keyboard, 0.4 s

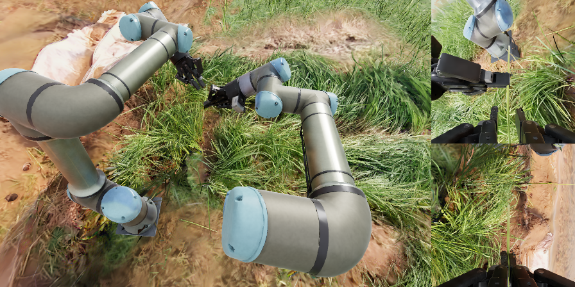R -24 666 540, -77 63 8, -63 -78 5, 3. L -54 639 610, 57 62 -53, -72 69 4, 23. Camera 1142, 1 88 48, 100 -1 0

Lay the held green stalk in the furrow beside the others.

R> x3 L> d15 f19 s15
